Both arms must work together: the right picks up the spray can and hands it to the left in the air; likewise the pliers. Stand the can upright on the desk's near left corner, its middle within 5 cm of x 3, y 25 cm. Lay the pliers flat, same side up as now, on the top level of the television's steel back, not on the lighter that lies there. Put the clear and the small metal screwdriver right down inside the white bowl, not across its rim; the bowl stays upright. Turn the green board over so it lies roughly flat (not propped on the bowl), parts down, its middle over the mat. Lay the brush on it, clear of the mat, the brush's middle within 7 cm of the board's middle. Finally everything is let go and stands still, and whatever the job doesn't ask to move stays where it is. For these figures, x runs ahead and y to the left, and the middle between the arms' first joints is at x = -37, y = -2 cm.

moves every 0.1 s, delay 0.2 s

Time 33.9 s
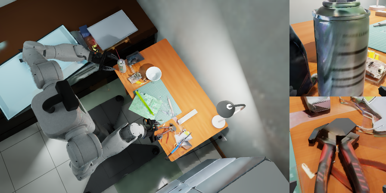C573 R525843301572568514519500402070e416796245 L448835414595521477477500403068e342762397

L482459503501507504500
L490450499502510505500
L492451495501511506500
Re503499494 L492454499501508505500e471500472
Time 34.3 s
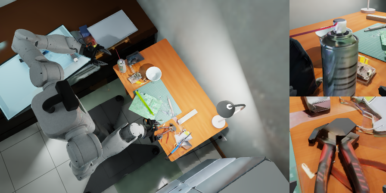C573 R525843301572568514519500402070e416796244 L438822417592525471470500405068e338746401

Re503499494 L496457506503505502500e477507475
L500476505502502499500
L501491502
hold
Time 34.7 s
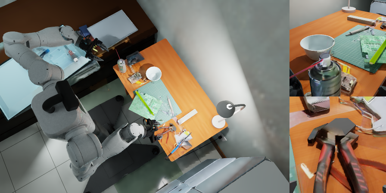C573 R525843300572568514519500402070e417796243 L436807416587531462460499408068e331743395

hold
hold
hold
hold
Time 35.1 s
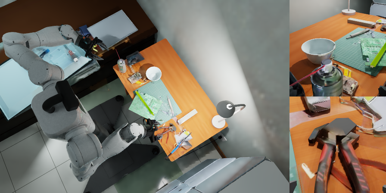C573 R525843301572568514519500402070e417796243 L436806416587531462460500408068e330743395

hold
R504505500500499500500
R509511500
R511513500
R512511501
R511508502
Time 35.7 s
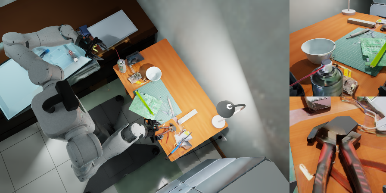C573 R526845301572568514520500402070e419797243 L436806416587531462460500408068e330743395

R509506501
R505504500501500500460
R502502499501500500460
R501500499500500500460
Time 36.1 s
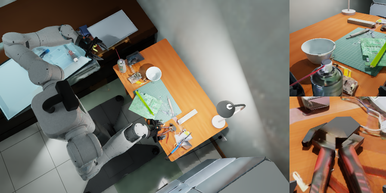C573 R530849302572568514520500402063e422798244 L436806416587531462460500408068e330743395

R500500499499500500462
R500500498499500500469
R500500498500500500469
R500500499500500500469
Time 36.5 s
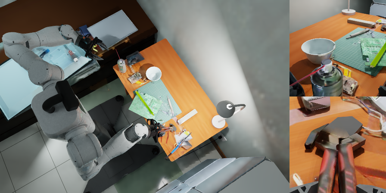C573 R531849302572568515520501402031e423798244 L436806416587531462460500408068e330743395

hold
hold
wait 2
R500487500 L508500496503504501484
R500473501499499500490 L516500492507507502484
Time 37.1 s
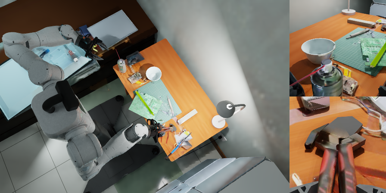C573 R531849302572568515520501402031e423798244 L436806416587531462460500408068e331743395

R503460515500492499490 L531497485513513503490
R504456525500486499490 L541496480516518504500
R507457536498478497490 L549493477519521503500
R508461544497473497490e554495477 L550495476520521504500e548476536
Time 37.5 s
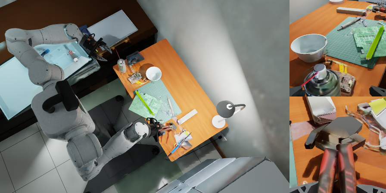C573 R530840304569570518527498404031e426798243 L444806412580540455447509415053e336740401

R504467543497471496490e561488471 L548497472520522505500
R501468540497470495490 L546498467520523505500
R492478534497470495490 L540500462520522505500e563464520
R489482531498470494490 L538500458520522504500e567460513
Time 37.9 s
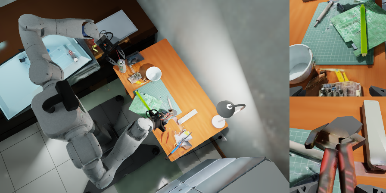C573 R531827318562569538556494418031e442796235 L461805403563557448426525437053e353732414

R483490526497470494490e550460470 L529503456520521505500
R481493523498471493490e546459476 L527503455518520505500
R478495521498471494490 L520501464513515503500
R478496521497471494490 L515501475509510502500
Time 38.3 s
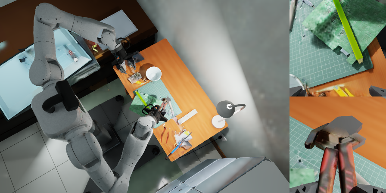C573 R524820333542566562588487454031e464782223 L478807385540578452408532475053e381718419

R479494522498471494490 L506502489504504501500
R479494523499471494490 L503500496
R479494523499471494490
R479494523499471494490
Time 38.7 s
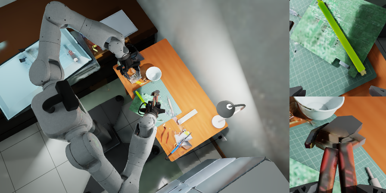C573 R514819341518566573598479495031e476771221 L483807376532584457406531490053e394712418

R479493524499471494490
R479492524499471494490
R480492524500472495490
R481493523500474495490
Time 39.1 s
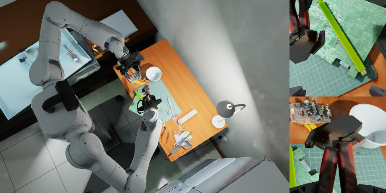C573 R504818350491567573588471537031e485769228 L483807376533584457406531490053e393713418

R486495517500481496490
R490495513500487497490
R496497506500494499490
R498497503
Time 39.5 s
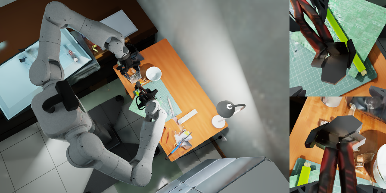C573 R497817357473569567570467563031e491769238 L483807376533584457406531490053e393713418

hold
hold
L503510498
L506520495501501500500
L506524492
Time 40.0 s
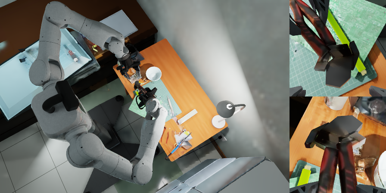C573 R496816358471569566568466565031e492769240 L483807376533584457406532490053e394713418

L507522490
L506517492
L504512494
L503505497500500500460
